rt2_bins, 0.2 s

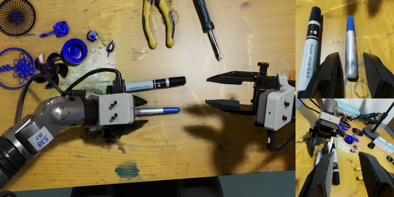R 202 -122 139, 15 97 -20, 92 -7 38, 31. L 183 -10 9, -2 -83 -55, -100 2 0, 31. Camera 155 -5 721, 7 -2 -100, -7 -100 2

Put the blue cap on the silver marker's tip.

0 128 128 128 128 128 128 157 128 128 128 127 128 128 153
